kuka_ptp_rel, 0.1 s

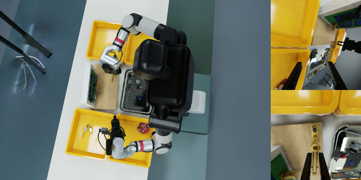R joints -81 -47 74 -92 -67 73 69, 349 -110 98, 0 0 -100, -100 4 0, 13. L joints -11 23 29 -111 71 97 76, 269 247 144, 23 -67 -71, 24 -67 70, 63. Camera 127 276 1457, 3 -20 -98, -99 -14 0

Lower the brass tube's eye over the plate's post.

R: PTP_REL {A1 0.10, A2 0.02, A3 0.07, A4 -0.02, A5 0.10, A6 -0.10, A7 0.04}
R: GRIP(0.0)
L: GRIP(62.5)
